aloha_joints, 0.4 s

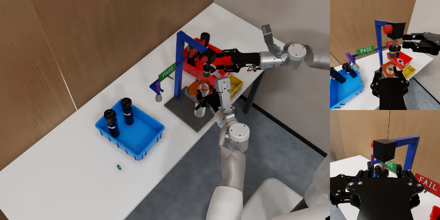R joints 40 54 -48 -110 59 8 1, 537 -68 352, 73 68 -7, 69 -73 7, 44. L joints -45 40 66 -111 -67 14 36, 526 5 260, 84 -46 -28, -47 -88 4, 43. Camera 168 610 1183, 37 -40 -84, -73 -68 0
[-0.787, 0.691, 1.149, -1.945, -1.176, 0.251, 0.632, 0.59, 0.694, 0.939, -0.830, -1.912, 1.031, 0.136, 0.013, 0.61]

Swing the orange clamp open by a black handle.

[-0.686, 0.494, 1.176, -1.923, -1.163, 0.342, 0.946, 0.58, 0.662, 0.983, -0.885, -1.889, 0.831, 0.034, 0.053, 0.63]
